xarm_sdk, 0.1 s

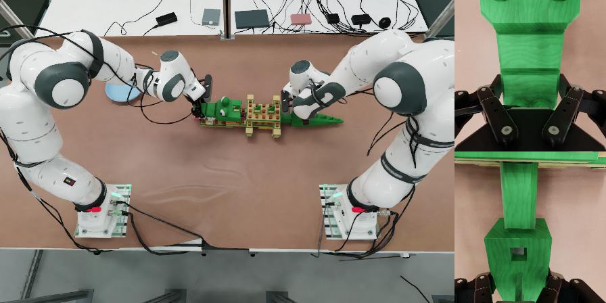R 390 -377 41, -3 -28 -96, 100 -5 -1, 59. L 419 111 73, -1 -25 -97, -100 6 0, 75. Camera -268 -27 1087, 42 2 -91, 0 -100 -2
right.set_servo_cartesian([390.0, -377.4, 40.5, -179.2, 16.2, 87.3])
right.set_gripper_position(570)
left.set_servo_cartesian([418.9, 111.2, 72.5, -179.8, -14.3, -93.3])
left.set_gripper_position(721)

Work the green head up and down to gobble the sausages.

right.set_servo_cartesian([394.8, -333.9, 34.3, -179.7, 15.0, 86.9])
right.set_gripper_position(181)
left.set_servo_cartesian([417.5, 107.7, 63.4, -180.4, -15.7, -93.1])
left.set_gripper_position(339)
